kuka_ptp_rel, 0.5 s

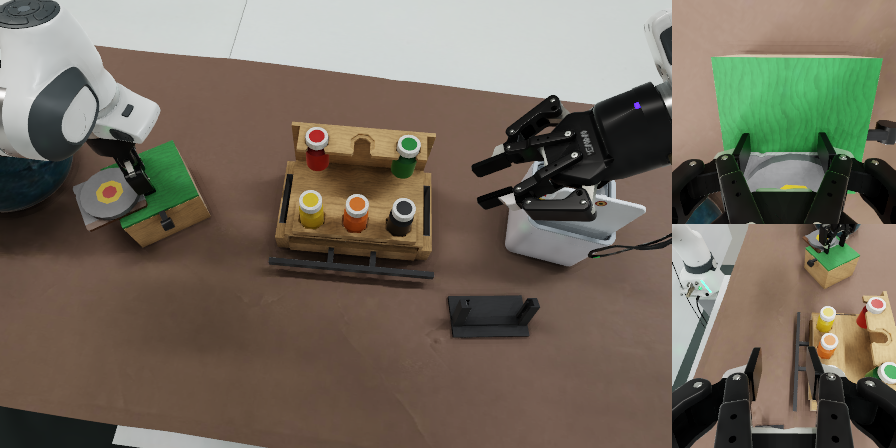R joints -3 -16 12 -118 54 99 -95, 438 -114 374, -12 75 -65, 99 11 -5, 39. L joints 0 4 -3 -124 1 128 53, 544 416 99, -1 1 -100, -80 -60 0, 66. Camera 181 24 777, 42 4 -91, 13 -99 1

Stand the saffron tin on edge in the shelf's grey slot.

R: PTP_REL {A1 1.13, A2 -1.09, A3 0.28, A4 -2.50, A5 2.41, A6 1.66, A7 -1.58}
R: GRIP(40.1)
L: PTP_REL {A1 1.36, A2 -8.38, A3 1.93, A4 -4.29, A5 -10.15, A6 1.87, A7 -4.91}
L: GRIP(65.9)
